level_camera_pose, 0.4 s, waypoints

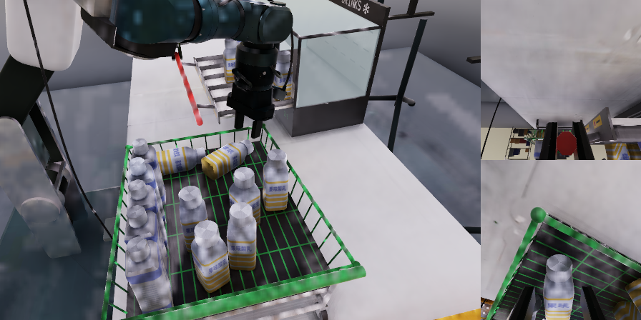R 2 437 656, -14 98 -11, 68 1 -74, 47. L -239 445 1133, 15 82 -55, 96 0 27, 15. Camera 575, -2 63 77, 100 3 0
R501609414486598489568501426047 L440611533515582445596500527015

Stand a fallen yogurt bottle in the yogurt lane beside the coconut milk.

R500622413487598488567500426048 L440611533515582445596500527000
